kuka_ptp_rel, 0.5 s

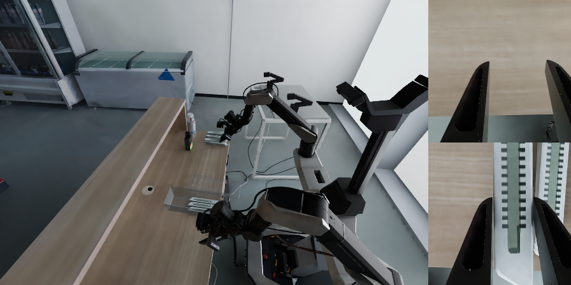R joints -21 140 -66 -30 15 -15, 483 -480 72, 63 1 -77, 0 -100 -1, 22. L joints -18 133 -64 -31 12 -9, 500 204 136, 71 -4 -70, -6 -100 0, 33. Camera 422 538 864, 8 -78 -62, -99 -11 0

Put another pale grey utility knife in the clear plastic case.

R: PTP_REL {A1 9.63, A2 -4.63, A3 5.21, A4 -1.86, A5 -7.75, A6 6.39}
R: GRIP(0.0)
L: GRIP(33.7)
